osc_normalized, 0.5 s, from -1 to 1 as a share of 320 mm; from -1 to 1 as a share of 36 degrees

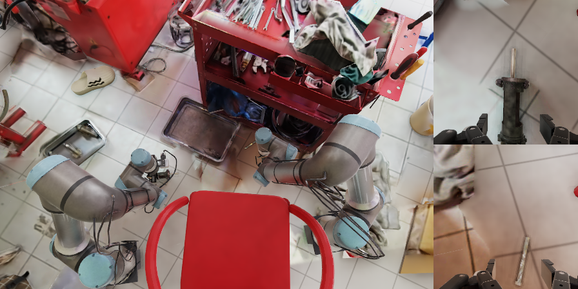R 379 -300 63, -22 -22 -95, -67 74 -2, 62. L 409 298 85, 0 -1 -100, -100 0 0, 68. Camera 64 29 1454, 32 -4 -95, -14 -99 0

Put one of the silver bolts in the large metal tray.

[-0.029, 0.001, -0.080, -0.018, 0.007, -0.018, 0.31, 0.000, 0.000, 0.000, 0.000, 0.000, 0.000, -0.54]
